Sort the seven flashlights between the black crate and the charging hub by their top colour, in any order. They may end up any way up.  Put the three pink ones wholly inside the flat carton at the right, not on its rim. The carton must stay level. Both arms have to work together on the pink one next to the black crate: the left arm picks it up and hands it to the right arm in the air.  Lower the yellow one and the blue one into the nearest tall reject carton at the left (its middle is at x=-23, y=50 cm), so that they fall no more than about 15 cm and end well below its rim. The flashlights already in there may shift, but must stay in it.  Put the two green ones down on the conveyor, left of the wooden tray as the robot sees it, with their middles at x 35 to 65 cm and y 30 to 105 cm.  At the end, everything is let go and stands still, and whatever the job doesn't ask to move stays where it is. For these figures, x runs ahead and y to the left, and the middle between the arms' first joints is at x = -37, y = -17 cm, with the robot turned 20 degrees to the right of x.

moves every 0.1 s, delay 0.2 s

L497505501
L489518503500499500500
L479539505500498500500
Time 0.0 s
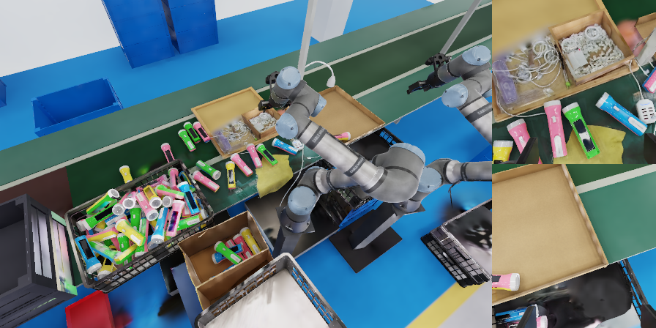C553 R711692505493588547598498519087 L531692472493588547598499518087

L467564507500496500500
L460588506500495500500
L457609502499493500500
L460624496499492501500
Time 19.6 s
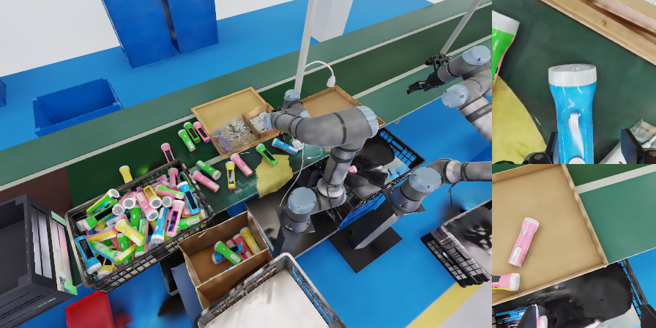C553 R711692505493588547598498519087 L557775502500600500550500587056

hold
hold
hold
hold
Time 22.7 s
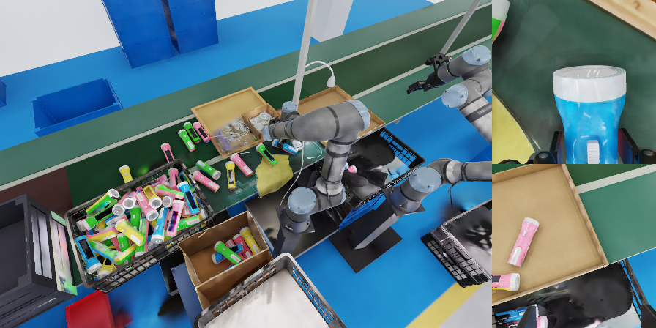C553 R711692505493588547598498519087 L556790499500600500550500587048

L500500500500500500460
L500481499500500500460
L500461499500500500460
L497443486500505500460
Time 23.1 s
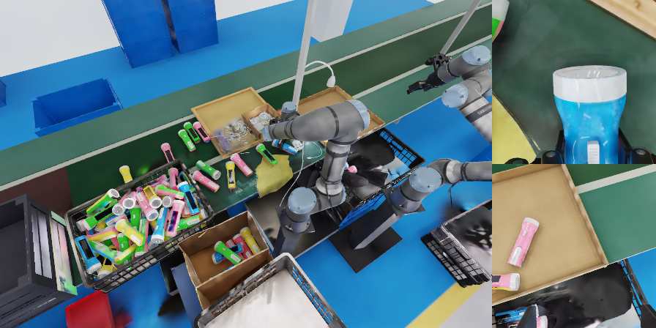C553 R711692505493588547598498519087 L556790499500600500550500587042

L494430475500509500490
L490431456500517500490
L488435441501522500490
L486440430501527499490
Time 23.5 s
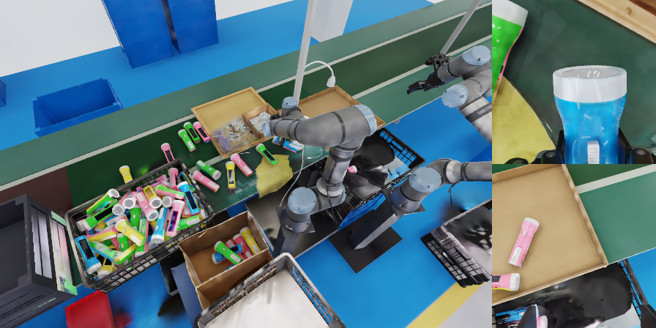C553 R711692505493588547598498519087 L555777495500600500554500584042

L489457443501521499490
L489459440501523499490
L488460437501524499490
L487456430501526499490
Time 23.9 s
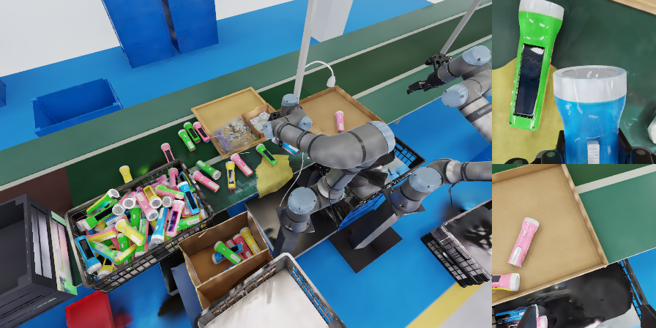C553 R711692505493588547598498519087 L552763479501600501571499570042

L486452423501529499490
L489463440501522500490
L490462438501523500490
L489461436500524499490
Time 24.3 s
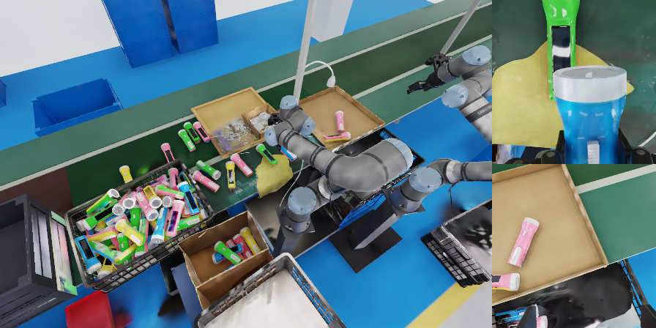C553 R711692505493588547598498519087 L548753462502600501584498554042

L488456430500527499490
L486453424500529499490
L490462441501522499490
L490461439501523499490
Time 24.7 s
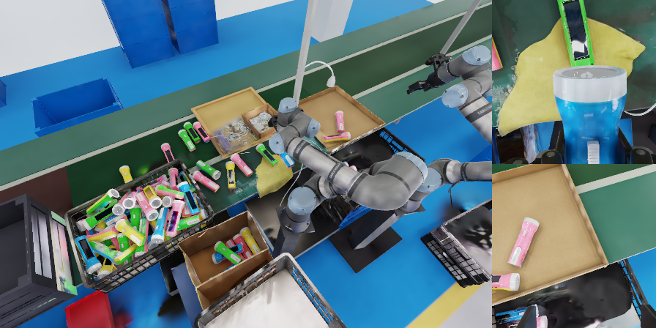C553 R711692505493588547598498519087 L545744448503600501593497537042

L490460437501524499490
L488455430500527499490
L487452424500529499490
L491462441500522500490
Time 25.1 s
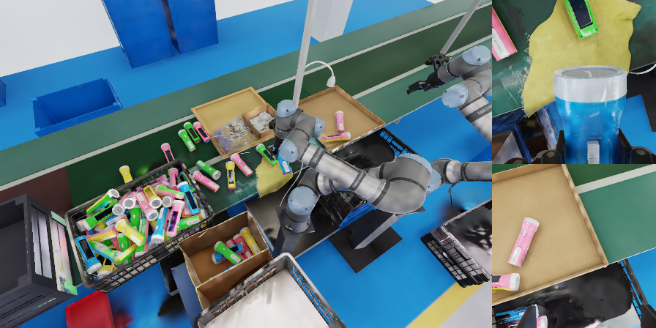C553 R711692505493588547598498519087 L542735433504600501598496518042

L492461439500523499490
L492460438500523499490
L494468450500519499490
L493466447500520500490
